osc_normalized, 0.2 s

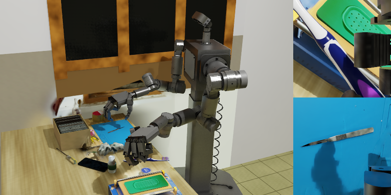R 497 -48 101, 1 15 -99, -99 14 1, 67, tips -59 -54 144, -77 -130 143, -53 -149 141, -6 -90 63. L 437 578 161, 2 10 -99, 22 97 11, 5, tips -57 92 118, -58 118 116, -22 97 89, -11 105 33. Camera 530 1773 889, -10 -93 -34, -99 11 0

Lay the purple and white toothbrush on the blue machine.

[0.000, 0.000, 0.000, 0.000, 0.000, 0.000, -0.12, 0.000, 0.000, 0.000, 0.000, 0.000, 0.000, 0.000, 0.000, 0.000, 0.000, 0.000, 0.000, -0.003, 0.074, 0.002, -0.001, 0.002, 0.045, 1.00, 0.000, 0.000, 0.000, 0.000, 0.000, 0.000, 0.000, 0.000, 0.000, 0.000, 0.000, 0.000]
